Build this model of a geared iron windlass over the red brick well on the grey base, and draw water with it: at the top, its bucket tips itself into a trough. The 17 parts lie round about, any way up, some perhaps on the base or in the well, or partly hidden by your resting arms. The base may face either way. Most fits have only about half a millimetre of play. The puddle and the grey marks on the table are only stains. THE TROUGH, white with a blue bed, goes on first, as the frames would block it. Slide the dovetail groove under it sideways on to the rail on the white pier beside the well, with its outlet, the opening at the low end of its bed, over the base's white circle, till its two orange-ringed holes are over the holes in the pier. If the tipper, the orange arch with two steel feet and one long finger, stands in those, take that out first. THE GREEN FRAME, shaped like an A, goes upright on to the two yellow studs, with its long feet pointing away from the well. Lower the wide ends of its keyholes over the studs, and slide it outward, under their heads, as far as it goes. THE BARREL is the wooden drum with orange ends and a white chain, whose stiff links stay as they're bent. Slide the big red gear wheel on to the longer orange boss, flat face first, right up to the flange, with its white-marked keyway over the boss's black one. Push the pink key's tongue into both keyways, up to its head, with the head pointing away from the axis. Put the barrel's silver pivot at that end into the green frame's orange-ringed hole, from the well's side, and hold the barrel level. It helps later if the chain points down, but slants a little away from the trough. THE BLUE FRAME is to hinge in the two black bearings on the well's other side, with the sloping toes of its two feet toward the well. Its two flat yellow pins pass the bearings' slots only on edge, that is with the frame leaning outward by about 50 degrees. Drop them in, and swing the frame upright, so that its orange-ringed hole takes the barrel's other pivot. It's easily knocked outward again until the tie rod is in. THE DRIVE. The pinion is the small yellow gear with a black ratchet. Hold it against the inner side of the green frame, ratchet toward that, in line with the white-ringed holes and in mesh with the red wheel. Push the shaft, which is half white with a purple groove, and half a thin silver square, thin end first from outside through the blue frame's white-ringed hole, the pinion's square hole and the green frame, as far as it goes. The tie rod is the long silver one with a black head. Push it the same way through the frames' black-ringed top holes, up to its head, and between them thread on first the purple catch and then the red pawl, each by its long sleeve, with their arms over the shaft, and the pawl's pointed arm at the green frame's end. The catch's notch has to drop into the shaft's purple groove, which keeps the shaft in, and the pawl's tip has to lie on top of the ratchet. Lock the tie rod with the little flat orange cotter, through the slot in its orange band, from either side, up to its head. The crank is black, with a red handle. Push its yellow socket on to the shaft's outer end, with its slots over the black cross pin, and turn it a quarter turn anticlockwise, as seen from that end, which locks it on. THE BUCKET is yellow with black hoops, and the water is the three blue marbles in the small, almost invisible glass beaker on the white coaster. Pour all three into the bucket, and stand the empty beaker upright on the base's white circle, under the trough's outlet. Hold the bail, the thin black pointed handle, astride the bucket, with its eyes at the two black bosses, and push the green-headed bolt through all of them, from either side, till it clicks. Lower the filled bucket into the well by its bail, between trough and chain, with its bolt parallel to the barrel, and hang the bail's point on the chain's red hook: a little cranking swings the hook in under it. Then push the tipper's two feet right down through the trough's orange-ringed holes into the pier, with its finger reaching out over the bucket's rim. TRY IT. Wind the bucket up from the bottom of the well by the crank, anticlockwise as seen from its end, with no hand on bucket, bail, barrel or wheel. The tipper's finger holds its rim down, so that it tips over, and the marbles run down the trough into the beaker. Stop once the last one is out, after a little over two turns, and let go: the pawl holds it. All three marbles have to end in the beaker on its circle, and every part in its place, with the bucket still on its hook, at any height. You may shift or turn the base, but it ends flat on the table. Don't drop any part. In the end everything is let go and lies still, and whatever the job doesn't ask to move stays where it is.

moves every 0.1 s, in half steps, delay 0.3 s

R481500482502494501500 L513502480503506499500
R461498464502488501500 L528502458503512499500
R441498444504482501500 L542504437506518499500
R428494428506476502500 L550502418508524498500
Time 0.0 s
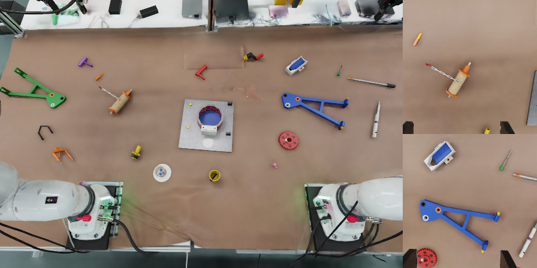C571 R650629387496600493600503496084e641568273 L392622393504599488600496496085e380573287

R426490417509474501500 L552500405508526498500
R451490433509482501500 L535500422507518497500
R454492433509482501500 L533502421507518497500
R452496432509480501500 L538506422508520496500
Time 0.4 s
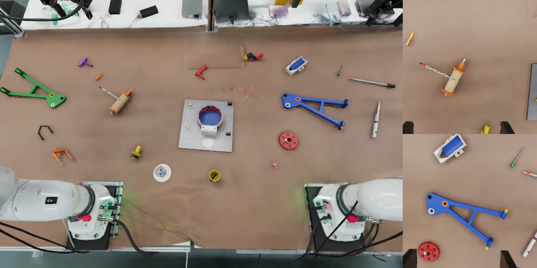C571 R641630382496600492600504504084e640567269 L399623388503599488599496489085e380570281

R442498428509476501500 L547508416508524496500
R451498441509480501500 L541508429508518496500
R447498438511480502500 L541506424508520496500
R445496434511480502500 L543506421509520494500
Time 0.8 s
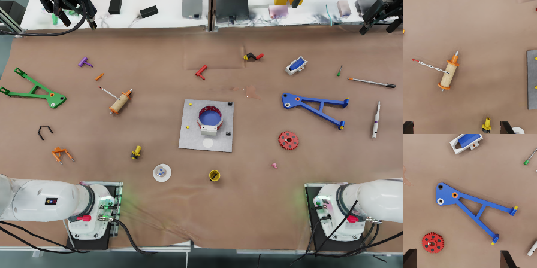C571 R633629373496600494599505513084e640565259 L404622378502600490598496479085e381566270

R438496427511478502500 L548506414509524494500
R449496439509482504500 L538504429509518494500
R446496437509480504500 L540504426509520494500
R442496435508478506500 L541504424509520494500
